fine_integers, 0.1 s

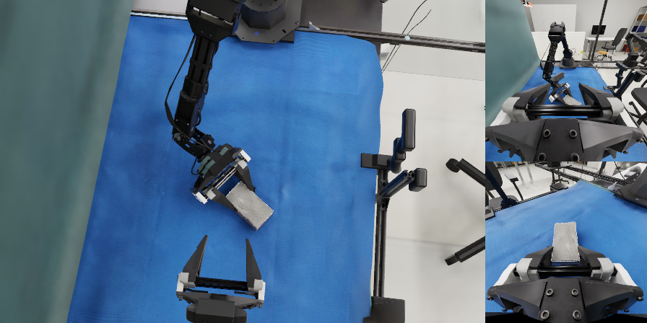R -8 44 20, -71 55 -45, 61 79 0, 46. L 4 186 265, 2 -99 -12, -100 -2 0, 69. Camera -36 287 1166, 3 -28 -96, -99 -12 0
-780,4420,1958,-6623,-19493,-4162,4587,443,18574,26463,13164,-12842,11676,6860

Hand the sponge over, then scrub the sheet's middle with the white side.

-780,4420,1958,-6624,-19492,-4162,120,458,18573,26471,13169,-12836,11679,6860
